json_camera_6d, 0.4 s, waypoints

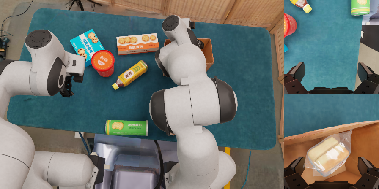R 243 -227 1192, 41 14 90, 90 5 -42, 85. L -277 -45 943, 0 32 95, -6 95 -32, 85. Camera 1194, 1 -30 -95
{"right": {"position": [0.243, -0.227, 1.192], "rotation": [0.102, -0.990, 0.102, 0.904, 0.050, -0.424], "gripper": 0.085}, "left": {"position": [-0.277, -0.045, 0.943], "rotation": [0.998, 0.057, -0.020, -0.060, 0.945, -0.321], "gripper": 0.085}}

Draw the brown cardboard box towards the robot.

{"right": {"position": [0.233, -0.190, 1.141], "rotation": [0.714, -0.700, 0.035, 0.655, 0.649, -0.386], "gripper": 0.046}, "left": {"position": [-0.277, -0.045, 0.943], "rotation": [0.998, 0.057, -0.020, -0.060, 0.945, -0.322], "gripper": 0.085}}
